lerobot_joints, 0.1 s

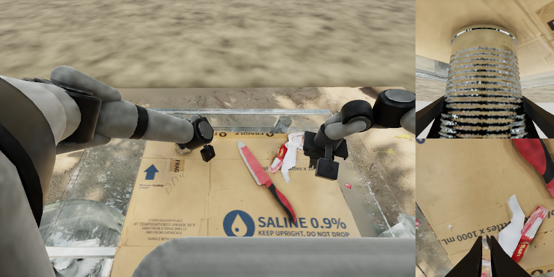R joints -19 69 -24 -119 -34 -43 -81, 425 -241 104, 0 -1 -100, 33 94 -1, 8. L joints -63 21 -94 -78 -54 34 -67, 580 153 68, 49 49 -72, -71 71 -1, 70. Torso joints 400. Base. Camera 63 58 586, 69 1 -72, 1 -100 -1
{"right_j1.pos": -19.5, "right_j2.pos": 69.2, "right_j3.pos": -23.7, "right_j4.pos": -119.1, "right_j5.pos": -33.8, "right_j6.pos": -43.2, "right_j7.pos": -80.5, "right_grip.pos": 9, "left_j1.pos": -63.1, "left_j2.pos": 21.3, "left_j3.pos": -94.3, "left_j4.pos": -78.4, "left_j5.pos": -53.6, "left_j6.pos": 34.2, "left_j7.pos": -67.4, "left_grip.pos": 78, "t1.pos": 400.0, "forward.pos": 0.0, "left.pos": 0.0, "turn_left.pos": 0.0}

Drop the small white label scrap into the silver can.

{"right_j1.pos": -19.8, "right_j2.pos": 69.2, "right_j3.pos": -23.7, "right_j4.pos": -119.1, "right_j5.pos": -33.8, "right_j6.pos": -43.0, "right_j7.pos": -80.4, "right_grip.pos": 0, "left_j1.pos": -62.7, "left_j2.pos": 21.0, "left_j3.pos": -94.3, "left_j4.pos": -78.1, "left_j5.pos": -53.8, "left_j6.pos": 34.2, "left_j7.pos": -67.4, "left_grip.pos": 33, "t1.pos": 400.0, "forward.pos": 0.0, "left.pos": 0.0, "turn_left.pos": 0.0}
